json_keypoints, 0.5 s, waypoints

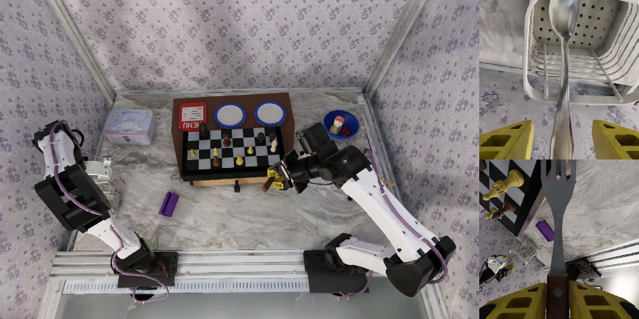R 185 -96 257, 17 63 -76, -70 -46 -54, 14. L 222 519 133, -19 20 -96, -94 -30 13, 39. Camera -171 -6 974, 50 1 -86, -1 -100 -1
{"right": {"points": [164.5, -172.2, 347.8, 196.6, -88.4, 266.3, 172.9, -104.1, 247.8]}, "left": {"points": [245.5, 494.4, 248.1, 194.4, 509.8, 136.6, 250.2, 527.7, 129.2]}}

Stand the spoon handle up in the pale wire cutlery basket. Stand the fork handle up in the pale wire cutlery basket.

{"right": {"points": [164.5, -172.2, 347.7, 191.7, -91.6, 262.5, 177.8, -100.9, 251.6]}, "left": {"points": [252.5, 475.9, 313.6, 207.2, 497.0, 200.4, 264.1, 515.3, 196.9]}}
